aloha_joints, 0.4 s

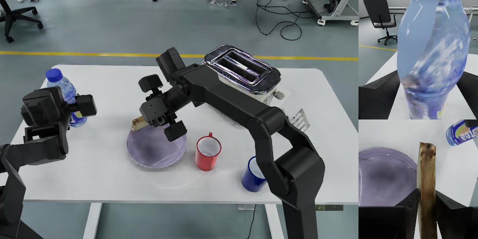R joints 34 123 107 -43 -21 -90, 406 104 139, 19 57 -80, 71 48 52, 15. L joints 15 97 43 37 0 0, 460 372 150, 93 24 -29, 25 -97 0, 69. Camera -25 28 669, 62 -1 -78, 0 -100 2
[0.256, 1.694, 0.754, 0.648, 0.004, 0.001, 0.80, 0.600, 2.148, 1.874, -0.752, -0.372, -1.562, 0.18]

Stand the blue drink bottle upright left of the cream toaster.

[0.023, 1.810, 0.911, 0.609, 0.000, -0.001, 0.72, 0.487, 2.038, 2.016, -0.937, -0.333, -1.368, 0.11]
